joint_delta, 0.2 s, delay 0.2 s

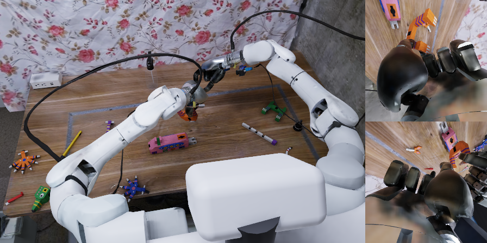R joints 6 -41 -57 -67 6 18 51, 628 -76 230, -40 50 -77, -89 -42 19, 24, tips 2 -155 238, 3 -186 238, 9 -149 145, 31 -152 139, 49 -153 126. L joints 10 38 57 -117 54 1 -53, 542 -30 199, 18 11 -98, 83 -56 9, 11, tips -29 161 222, -29 181 220, -17 158 128, 3 162 122, 21 171 111. Camera -174 120 1060, 61 -9 -78, -15 -99 0

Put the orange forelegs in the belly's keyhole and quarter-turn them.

R363376542349516424348499t500500500i500500500 L443411545563519550350489
